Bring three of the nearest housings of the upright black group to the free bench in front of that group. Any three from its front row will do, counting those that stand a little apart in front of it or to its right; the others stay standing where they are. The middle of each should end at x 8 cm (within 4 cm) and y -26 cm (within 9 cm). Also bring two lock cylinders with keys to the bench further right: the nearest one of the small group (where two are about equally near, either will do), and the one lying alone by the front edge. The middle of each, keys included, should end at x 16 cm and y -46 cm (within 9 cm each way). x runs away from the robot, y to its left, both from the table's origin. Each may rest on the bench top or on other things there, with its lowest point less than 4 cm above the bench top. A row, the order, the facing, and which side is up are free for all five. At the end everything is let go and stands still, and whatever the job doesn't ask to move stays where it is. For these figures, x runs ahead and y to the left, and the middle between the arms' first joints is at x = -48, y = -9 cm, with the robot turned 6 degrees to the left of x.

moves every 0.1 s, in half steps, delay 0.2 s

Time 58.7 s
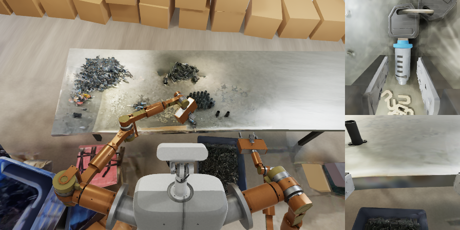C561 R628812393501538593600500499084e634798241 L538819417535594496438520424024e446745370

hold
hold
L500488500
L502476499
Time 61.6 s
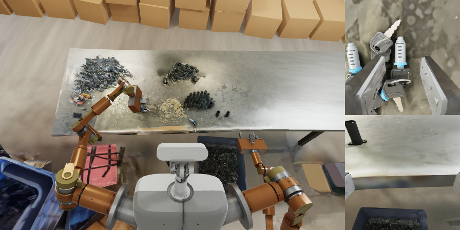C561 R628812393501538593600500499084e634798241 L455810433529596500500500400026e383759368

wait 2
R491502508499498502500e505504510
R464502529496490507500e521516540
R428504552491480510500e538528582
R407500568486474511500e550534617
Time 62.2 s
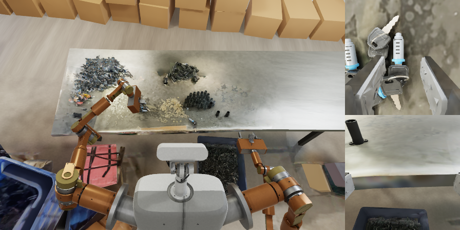C561 R626812394499539592600501501084e635799245 L454810432529596500500500400026e383759368

R399496574481470509500e560530649
R407490574479468502500e566516670
R427486568476470495500e569498679
R454482557474476488500e568478677
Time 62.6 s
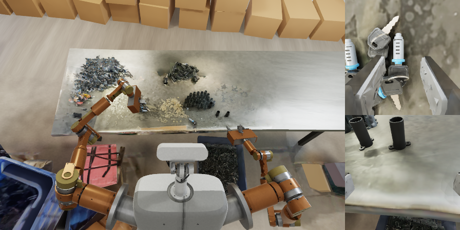C561 R606813407477549584597510520084e646805270 L455810432529596500500500400026e383759368

R488478553474482482500e566460670
R515476542477488479500e557450644
R533472535481496480500e547448614
R536476525486500485500e534456583
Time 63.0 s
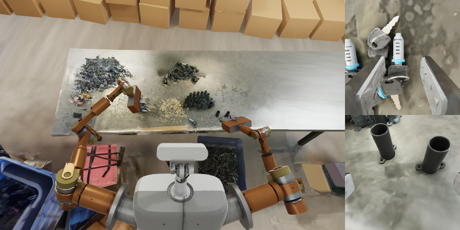C561 R597810419470567568593507535084e660800305 L455810432529596500500500400026e383759368

R525484514492500491500e520472546
R508490507e507488519
hold
hold
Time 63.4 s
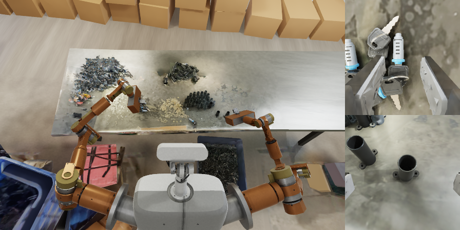C561 R603806423476576561593501536084e667792321 L455810432529596500500500400026e383759368

hold
hold
R500500500500502500460
R502500501500502500460
R500500500500500500472
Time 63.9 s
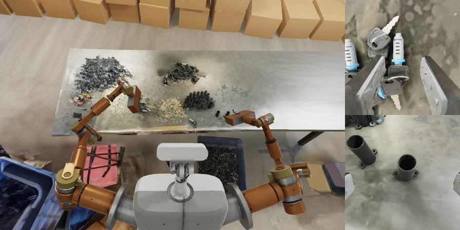C561 R603806423476576561593501536084e667792321 L455810432529596500500500400026e383759368

R500500500500500500488
R500500500500500500495
hold
hold
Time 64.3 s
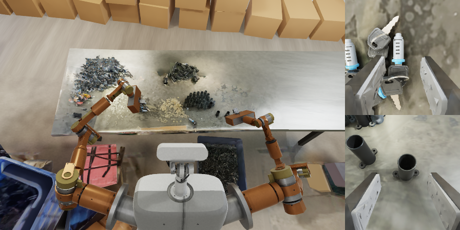C561 R603806423476576560594501535038e667792321 L455810432529596500500500400026e383759368

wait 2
R501510504
R501518511
R498520512
R498520514
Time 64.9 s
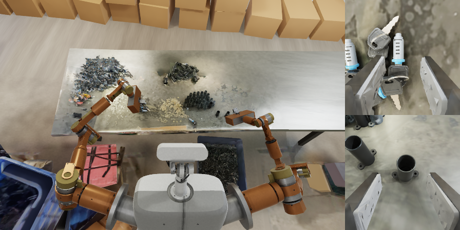C561 R603807424476576561594501535036e667792321 L455810432529596500500500400026e383759368

R496518513
R496518513
R493518515
R495520515
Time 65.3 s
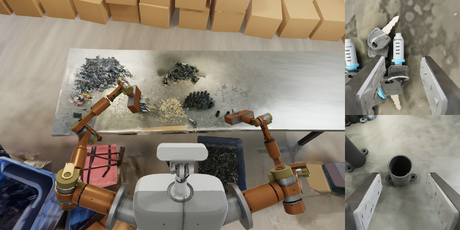C561 R604812427477576560594501535036e666793321 L455810432529596500500500400026e383759368

R497514511
R496510507
R496506505
R499504504
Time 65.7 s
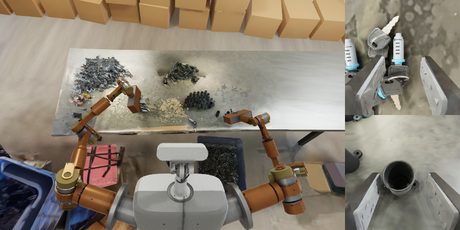C561 R603815429477576560594501535036e664794322 L455810432529596500500500400026e383759368

R499502502500500500478
R500502500500500500478
R500500500500500500493
R500500500500500500494
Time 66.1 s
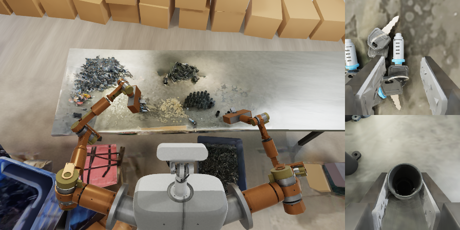C561 R602816430477576560594501535021e664794322 L455810432529596500500500400026e383759368

R500502500500500500494
R500500500500500500494
R500484500500500500504
R500468500
R499478502
R499492502
